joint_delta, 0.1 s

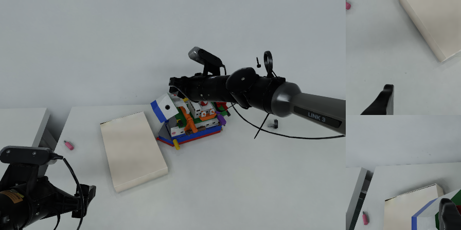R joints 30 118 -90 58 17 -23, 493 31 200, 61 60 -52, 26 -76 -59, 20. L joints -4 52 -30 -7 35 7, 225 259 174, 60 -9 -79, -14 -99 0, 97. Camera 37 36 585, 68 1 -73, -1 -100 -3

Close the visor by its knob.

R500500500499500501499 L500500500500500500501
